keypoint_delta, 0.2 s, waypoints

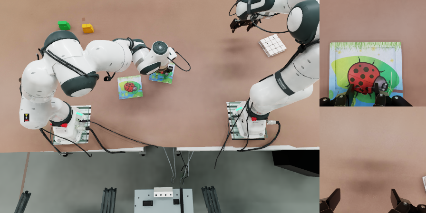R 487 1043 806, 0 100 0, 99 0 10, 89. L 3 1133 580, 3 98 17, 98 0 -18, 39. Camera 1165, -1 96 30, 100 1 0

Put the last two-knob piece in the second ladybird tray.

R499501498501500501501499502 L500499500490500502511500498
